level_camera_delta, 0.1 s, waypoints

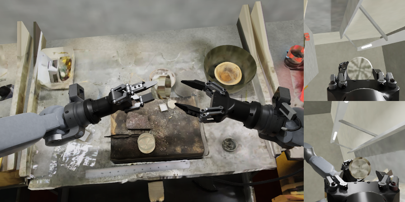R 50 589 348, -95 -14 29, 24 26 93, 82. L -9 590 363, 94 -28 19, -25 -96 -15, 62. Camera 864, -3 87 48, 100 4 0

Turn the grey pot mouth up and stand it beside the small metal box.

R480500510500500500501 L500500500500500500459
